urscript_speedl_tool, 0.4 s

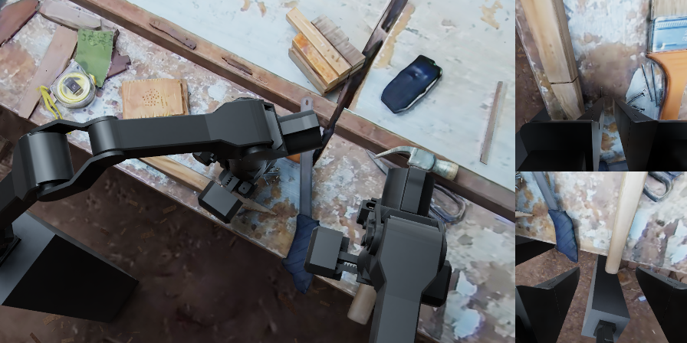R 157 908 103, -1 100 1, 96 1 -26, 68. L -15 1018 273, -1 100 0, 58 1 81, 11. Camera 1040, 0 96 27, 100 0 0

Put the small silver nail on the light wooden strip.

speedl(in_tool([0.000, 0.000, 0.000, 0.00, 0.00, 0.00]), a=5) # right
rq_move(53) # right
speedl(in_tool([0.013, -0.012, 0.004, -0.01, -0.01, 0.04]), a=5) # left
rq_move(222) # left
